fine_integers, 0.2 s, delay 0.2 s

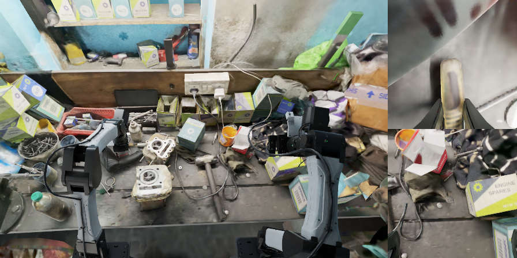R 276 -352 306, 49 1 -87, -1 -100 -1, 98. L 459 298 20, 21 19 -96, 95 19 24, 18. Camera -98 -24 965, 57 -3 -82, -3 -100 1
27620,-35226,30581,-30294,190,-7865,9820,45854,29846,2019,19290,23889,4419,1786

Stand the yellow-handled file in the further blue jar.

27629,-35218,30599,-30288,188,-7879,9820,44538,31551,12685,18373,23452,5697,0
